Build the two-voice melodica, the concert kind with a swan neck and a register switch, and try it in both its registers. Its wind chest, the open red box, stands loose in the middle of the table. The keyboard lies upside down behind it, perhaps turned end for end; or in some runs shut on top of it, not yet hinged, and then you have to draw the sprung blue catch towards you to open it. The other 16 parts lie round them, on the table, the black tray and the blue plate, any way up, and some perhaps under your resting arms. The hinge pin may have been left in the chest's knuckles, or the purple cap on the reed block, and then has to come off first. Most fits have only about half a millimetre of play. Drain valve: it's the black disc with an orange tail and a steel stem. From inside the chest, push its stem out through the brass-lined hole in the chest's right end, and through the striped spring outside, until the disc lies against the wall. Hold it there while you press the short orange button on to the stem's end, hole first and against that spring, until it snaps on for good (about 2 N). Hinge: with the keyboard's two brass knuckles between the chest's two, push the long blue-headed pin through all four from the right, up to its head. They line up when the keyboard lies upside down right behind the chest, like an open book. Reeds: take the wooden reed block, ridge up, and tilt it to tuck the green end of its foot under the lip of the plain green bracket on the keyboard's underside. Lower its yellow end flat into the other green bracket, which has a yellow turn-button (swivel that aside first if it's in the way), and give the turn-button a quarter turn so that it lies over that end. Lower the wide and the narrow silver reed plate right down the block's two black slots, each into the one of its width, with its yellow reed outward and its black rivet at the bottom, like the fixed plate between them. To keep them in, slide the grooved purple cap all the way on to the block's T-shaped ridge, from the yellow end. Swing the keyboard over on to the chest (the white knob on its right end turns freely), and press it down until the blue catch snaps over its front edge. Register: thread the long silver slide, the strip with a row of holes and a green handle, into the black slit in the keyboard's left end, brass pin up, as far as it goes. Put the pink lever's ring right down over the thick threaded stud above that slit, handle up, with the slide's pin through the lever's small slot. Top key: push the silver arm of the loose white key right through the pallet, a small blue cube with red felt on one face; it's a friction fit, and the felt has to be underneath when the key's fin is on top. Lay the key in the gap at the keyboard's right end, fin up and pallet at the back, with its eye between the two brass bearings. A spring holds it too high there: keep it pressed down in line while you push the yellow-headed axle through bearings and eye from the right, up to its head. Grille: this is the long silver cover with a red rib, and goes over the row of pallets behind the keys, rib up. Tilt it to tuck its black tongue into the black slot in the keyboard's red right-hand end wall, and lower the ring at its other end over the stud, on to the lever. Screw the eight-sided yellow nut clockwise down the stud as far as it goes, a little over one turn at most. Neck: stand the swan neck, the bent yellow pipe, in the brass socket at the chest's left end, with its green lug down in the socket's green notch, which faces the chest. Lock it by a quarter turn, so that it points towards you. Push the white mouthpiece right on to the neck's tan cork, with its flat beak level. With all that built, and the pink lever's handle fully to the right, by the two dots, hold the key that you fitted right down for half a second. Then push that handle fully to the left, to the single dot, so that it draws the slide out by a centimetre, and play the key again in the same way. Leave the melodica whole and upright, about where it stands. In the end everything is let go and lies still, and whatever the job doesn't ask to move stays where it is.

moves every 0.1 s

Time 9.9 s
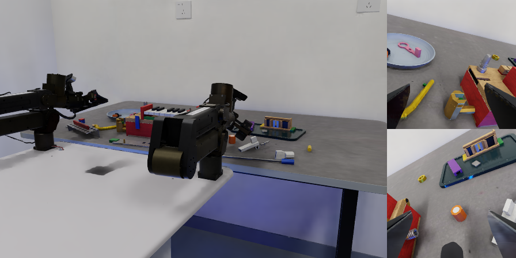C515 R529567528529530591577548459085 L410562584565522573575468443085

R498490496492499501500 L497491497493499504500
R495479492485497501500 L494482494486498508500
R494474490481496501500 L491478492483497512500
R493480489478496501500 L490483491482497514500
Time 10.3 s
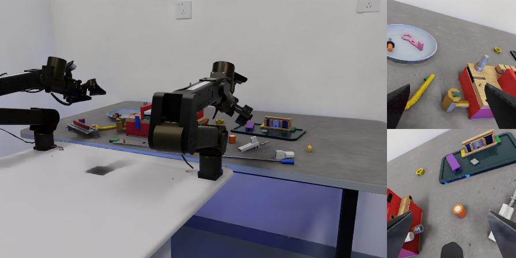C515 R528557525527546585578541453085 L408554582560540569580467450085

R492482488477495501500 L490485491483498515500
R494481488477495500500 L490484491483498516500
R494481487477495499500 L489484490484499517500
R494481487477494499500 L488484490485499517500
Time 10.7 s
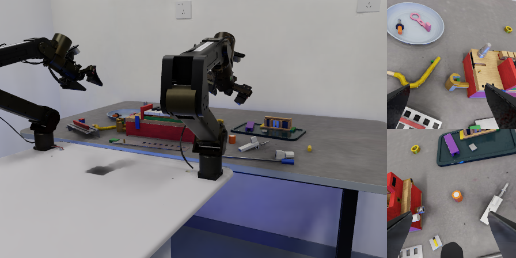C515 R525546522521567571582528450085 L405546578550564559586473457085

R495481486478494498500 L488484489485499518500
R494481486478494498500 L488483490486499519500
R494481485478494497500 L488483490486500519500
R495481485477493497500 L487483490487500519500
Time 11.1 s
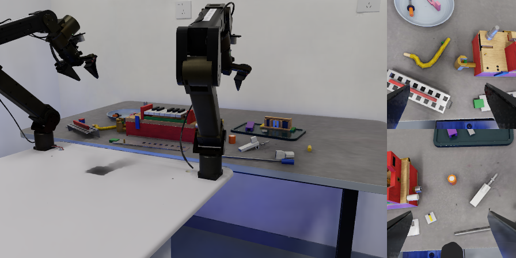C515 R523536519517583553587513452085 L401537575533582546591486460085

R496480485477493497500 L487482489488501520500
R496480485478493497500 L487482489488501520500
R498490488485496497500 L490491493492500513500
R500500492493498498500 L493500496496499506500
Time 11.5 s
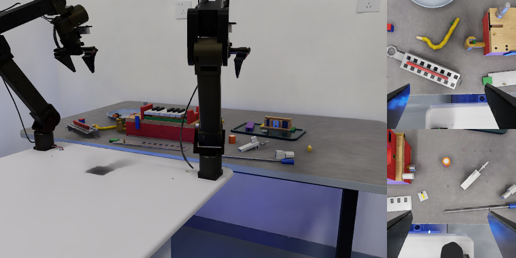C515 R521529515516592536590501457085 L398531571518592535591498459085

R501503496497500499500 L496501498
R501502498 L498500500
R501501499
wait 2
R501502499
R501502499
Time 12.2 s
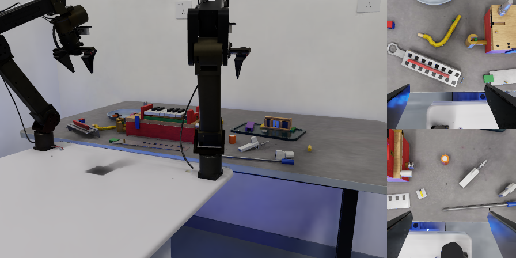C515 R521530515516592535591500458085 L398532571517592534591499459085

hold
hold
hold
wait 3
R504498514 L508498513
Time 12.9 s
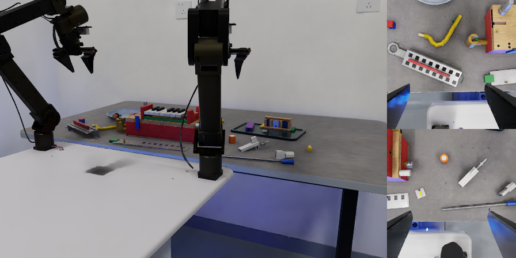C515 R522530515517593534590499457085 L398531572516593534591499460085

R508496529501500500500 L516496525501500500500
R511496538 L522496532
R510494539503499500500 L523495532503501499500
R509494539503498500500 L523495532503501498500
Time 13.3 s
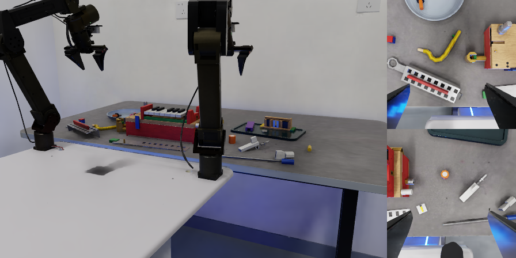C515 R526529528518592534590499456085 L405530583515592535592500461085

R505496525503498500500 L514496520
R505496524 L514496521
R508495530 L518494526
R509496535502499500500 L521496529501501499500
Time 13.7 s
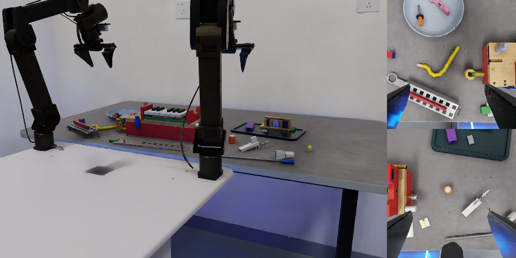C515 R529527539518592535590499457085 L411529593516592537592500461085

R505497525 L515498519
R504496520 L512497515
R505497520 L512497516
R505498519502499500500 L512498515501502499500
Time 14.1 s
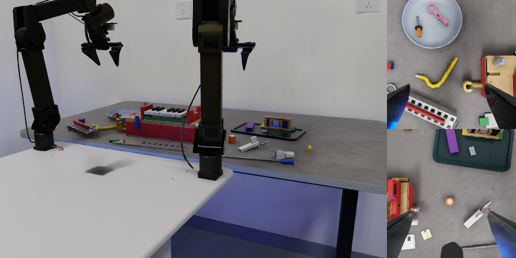C515 R531527547518592536590499457085 L416528600516591537592500461085

R503498516 L510498512
R502497514 L509498510
R502498512 L508499508
R502499510 L507500507
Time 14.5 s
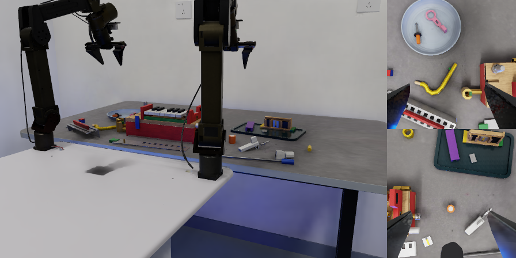C515 R532526551519591537590499456085 L418527603516591538592500460085

R502499509 L507499507
R502499509 L507499507
R502499509 L506500506
R500500506 L504501503
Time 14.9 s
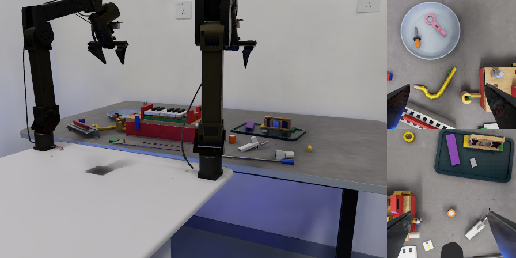C515 R533525554519591537590499457085 L420527606517591538592500460085

R499501503 L503501501
L503500500
L502500500
L502501500
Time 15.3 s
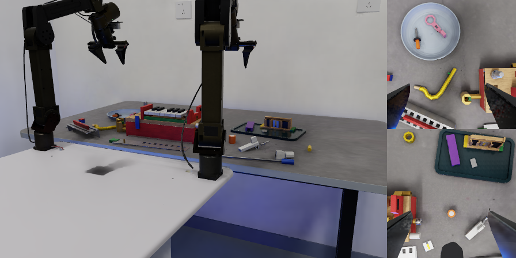C515 R533526554519591537590499457085 L420526606517591539592500460085

L502501500
L502501500
L502501500
L502501500
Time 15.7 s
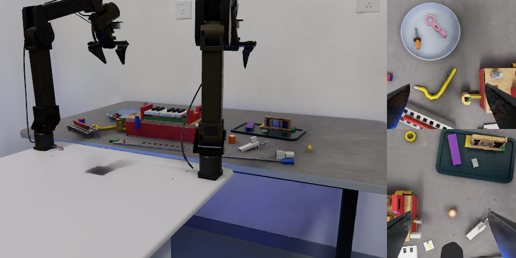C515 R533526554518591537590500457085 L420527606517591538592500460085

L502501499
hold
hold
hold
R505506492496494498460
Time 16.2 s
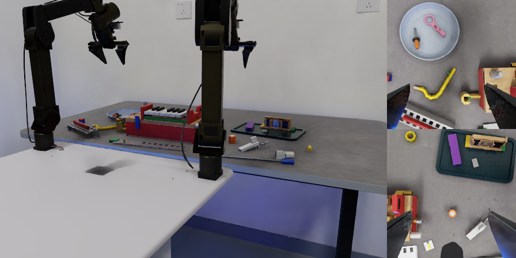C515 R533526554518591537591499458078 L420527606517591538592499460085

R510513484491488496460
R512516479488485495470
R512517478488483496489
R512517477488482498500
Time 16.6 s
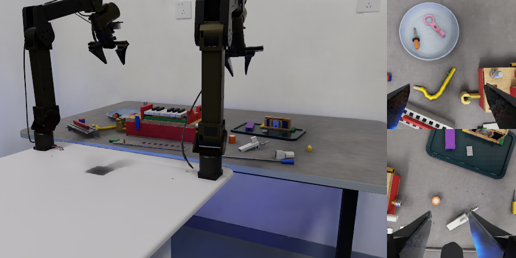C515 R538532547517595527596490476042 L420527606517591538591499460085

R511517477488481499500
R511518476489481500500
R511518476489481501500
R511517476490480502500
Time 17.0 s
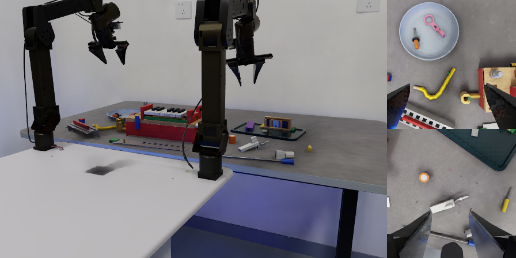C515 R544539538512598516599488499042 L420527606517591538591499460085

R510518476491479503500
R510518476492479505500
R510518476493479506500
R510519476494479507500
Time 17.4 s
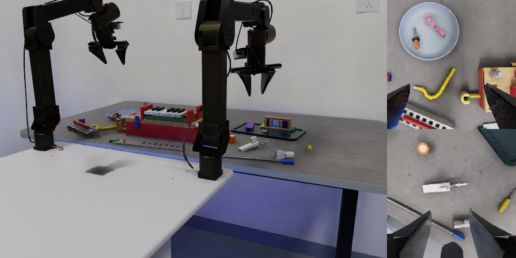C515 R550547529504600508597494524042 L420527606517591538591499460085

R509519476495479508500
R509519476496479508500
R509519477497479509500
R509519477500479510500
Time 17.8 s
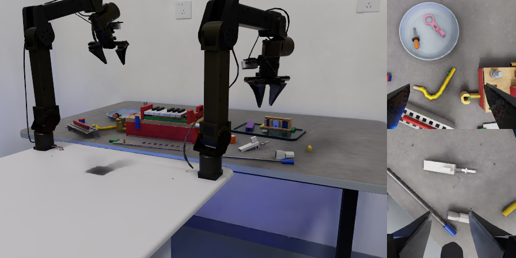C515 R556554519493600503588504547042 L420527606517591538591499460085

R509518477501479510500
R510518477503479510500
R510519478504479511500
R509519478506479511500
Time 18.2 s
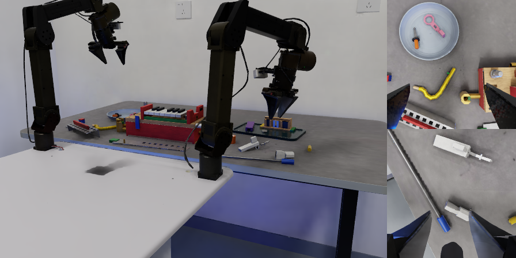C515 R562562510481598503573512567042 L420527606517591538591499460085

R508518478507480511500
R509517478509481510500
R508517478510481510500
R502510488508487507500
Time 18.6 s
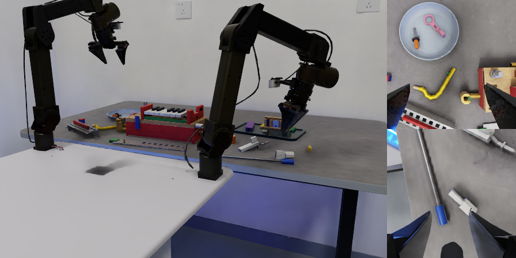C515 R567569501470595507556512582042 L420527606517591538591499460085

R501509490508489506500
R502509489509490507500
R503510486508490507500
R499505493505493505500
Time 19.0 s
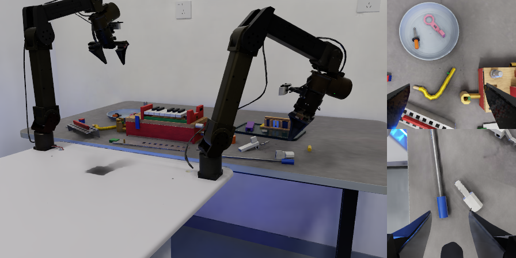C515 R571573496465593511546506589042 L420527606517591538591499460085

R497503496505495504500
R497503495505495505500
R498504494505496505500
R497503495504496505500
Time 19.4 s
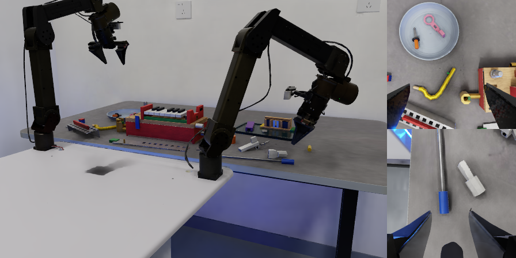C515 R572575494463592514540502592042 L420527606517591538591499460085

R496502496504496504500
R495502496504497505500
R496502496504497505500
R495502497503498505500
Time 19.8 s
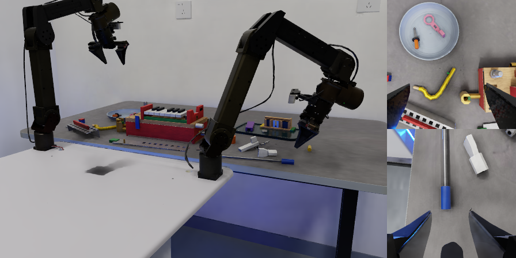C515 R574577492461591516536499593042 L420527606517591538591499460085

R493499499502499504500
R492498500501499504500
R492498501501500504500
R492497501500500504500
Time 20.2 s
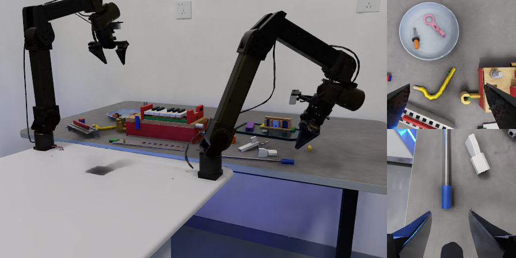C515 R574577491461590517535498594042 L420527606517591538591499460085

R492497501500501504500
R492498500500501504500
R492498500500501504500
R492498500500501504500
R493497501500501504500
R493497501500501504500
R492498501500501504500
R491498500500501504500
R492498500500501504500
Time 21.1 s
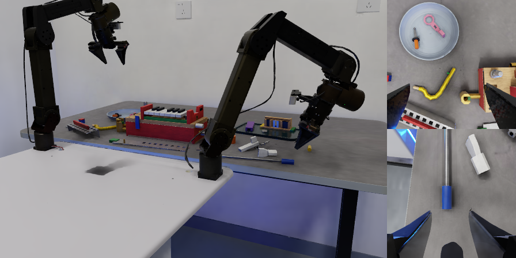C515 R574577491461590517535498594042 L420527606517591538591499460085

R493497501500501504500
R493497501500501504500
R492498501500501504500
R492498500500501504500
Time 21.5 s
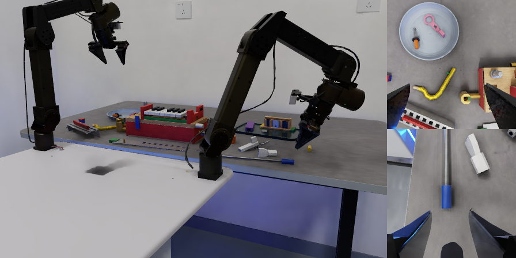C515 R574577491461590517535498594042 L420527606517591538591499460085

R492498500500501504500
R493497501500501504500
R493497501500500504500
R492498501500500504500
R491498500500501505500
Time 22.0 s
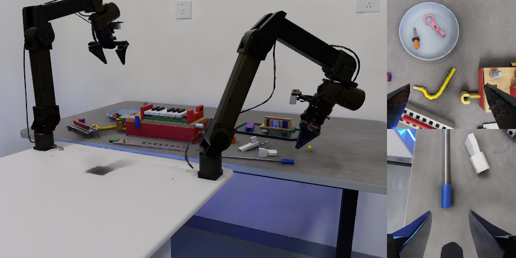C515 R574577491461591517535498594042 L420527606517591538591499460085

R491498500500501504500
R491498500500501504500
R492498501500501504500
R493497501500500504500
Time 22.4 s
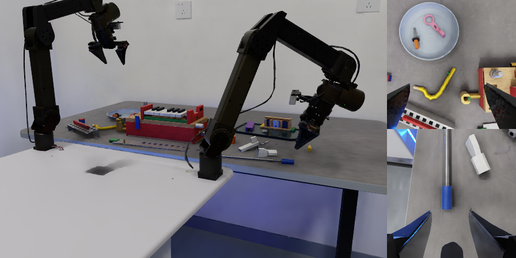C515 R574577491461590517535498594042 L420527606517591538591499460085

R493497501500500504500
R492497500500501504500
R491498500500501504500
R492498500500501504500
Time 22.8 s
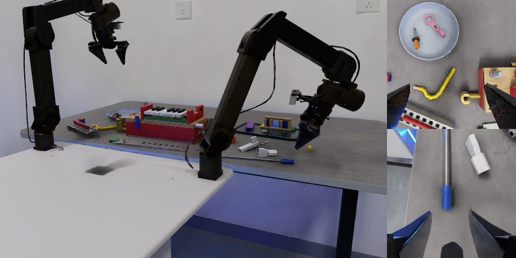C515 R574577491460590517535498594042 L420527606517591538591499460085

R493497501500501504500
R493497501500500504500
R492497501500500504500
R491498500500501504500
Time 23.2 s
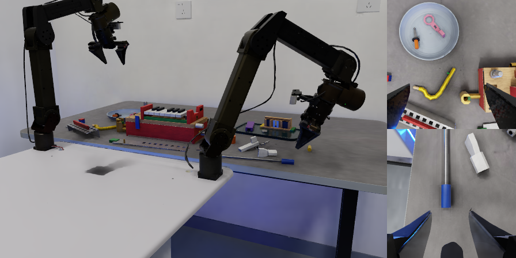C515 R574577491461590517535498594042 L420527606517591538591499460085

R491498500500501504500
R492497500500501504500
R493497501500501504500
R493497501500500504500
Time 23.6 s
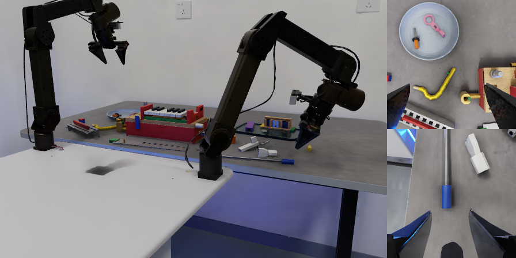C515 R574577491461590517535498594042 L420527606517591538591499460085

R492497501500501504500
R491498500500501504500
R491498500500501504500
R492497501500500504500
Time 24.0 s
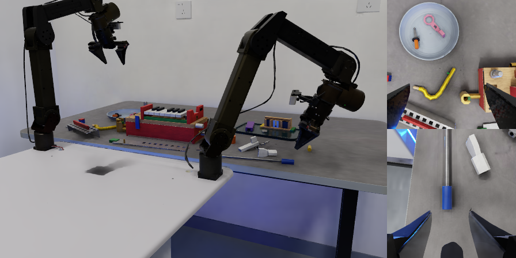C515 R574577491460590517535498594042 L420527606517591538591499460085

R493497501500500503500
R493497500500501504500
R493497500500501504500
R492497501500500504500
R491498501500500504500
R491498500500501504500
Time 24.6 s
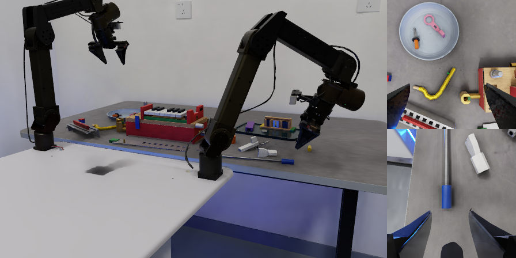C515 R574577491460590517535498594042 L420527606517591538591499460085

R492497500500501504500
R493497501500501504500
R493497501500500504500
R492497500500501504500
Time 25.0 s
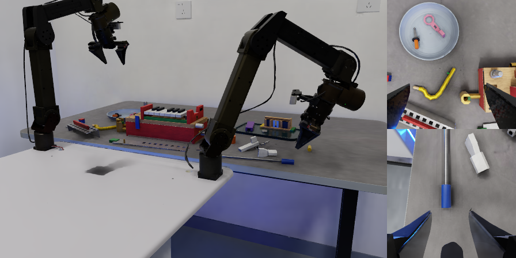C515 R574577491461590517535498594042 L420527606517591538591499460085

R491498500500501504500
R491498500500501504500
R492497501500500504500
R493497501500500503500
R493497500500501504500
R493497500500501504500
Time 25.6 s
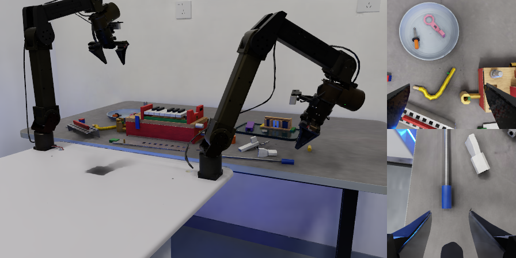C515 R574577491461590517535498594042 L420527606517591538591499460085

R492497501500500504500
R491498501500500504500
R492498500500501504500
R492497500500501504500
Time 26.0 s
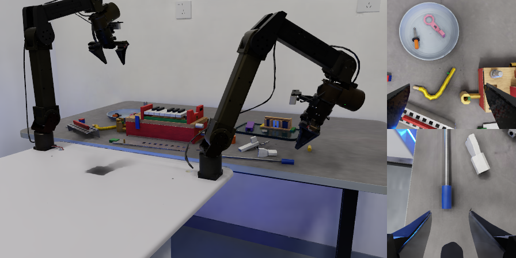C515 R574577491460590517535498594042 L420527606517591538591499460085

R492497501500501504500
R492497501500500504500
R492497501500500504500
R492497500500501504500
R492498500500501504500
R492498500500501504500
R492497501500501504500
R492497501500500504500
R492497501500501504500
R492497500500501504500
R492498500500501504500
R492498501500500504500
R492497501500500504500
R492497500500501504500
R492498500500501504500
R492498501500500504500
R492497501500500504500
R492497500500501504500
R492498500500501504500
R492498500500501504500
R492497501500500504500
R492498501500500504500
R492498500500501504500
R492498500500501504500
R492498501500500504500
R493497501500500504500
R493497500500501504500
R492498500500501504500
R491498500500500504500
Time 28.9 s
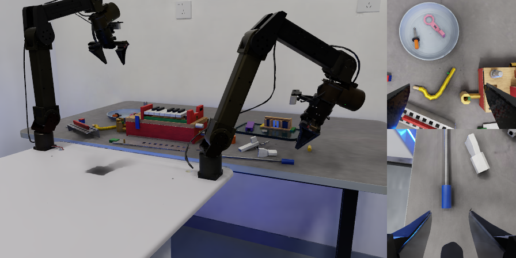C515 R574577491461590517535498594042 L420527606517591538591499460085

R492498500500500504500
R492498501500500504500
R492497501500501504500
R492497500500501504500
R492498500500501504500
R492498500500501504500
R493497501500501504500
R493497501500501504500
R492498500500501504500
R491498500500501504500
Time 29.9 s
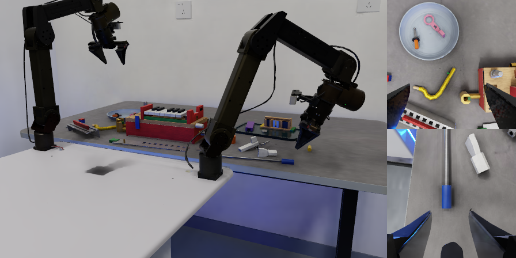C515 R574577491460590517535498594042 L420527606517591538591499460085

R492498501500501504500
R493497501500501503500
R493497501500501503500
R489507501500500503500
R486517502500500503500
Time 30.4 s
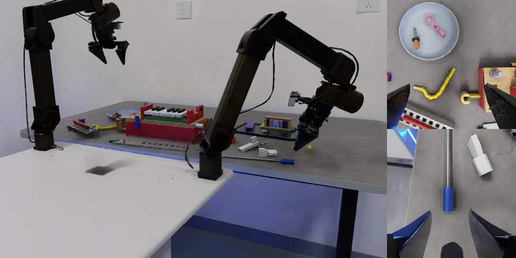C515 R572580491460590517535498594042 L420527606517591538591499460085

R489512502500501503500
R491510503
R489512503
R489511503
